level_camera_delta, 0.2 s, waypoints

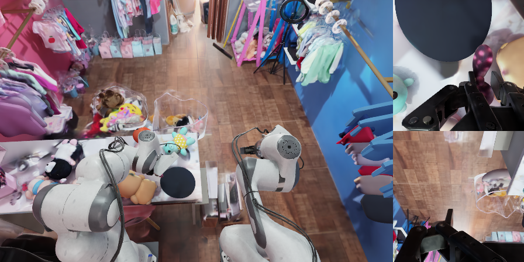R 249 859 498, -3 88 48, -100 0 -7, 88. L -219 1141 532, -2 100 -1, -63 -2 -77, 26. Camera 1270, 0 82 57, 100 0 0

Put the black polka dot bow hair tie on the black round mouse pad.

L540521470501501497474
